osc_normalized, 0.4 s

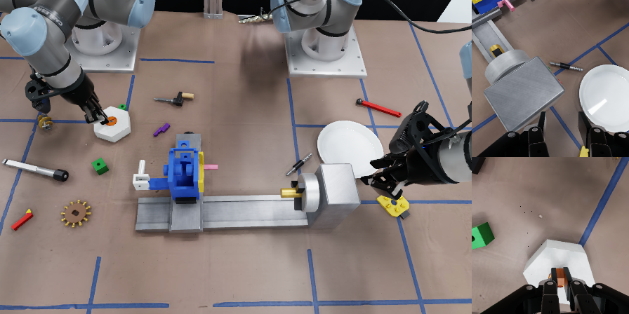R 341 -286 56, -5 18 -98, -94 -35 -2, 12. L 566 334 197, -31 -32 -89, -80 60 7, 41. Camera 869 17 792, -49 6 -87, 2 100 5

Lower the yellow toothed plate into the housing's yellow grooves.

[0.000, 0.000, 0.000, 0.000, 0.000, 0.000, 0.99, 0.034, 0.121, -0.061, -0.028, 0.013, -0.068, 0.09]
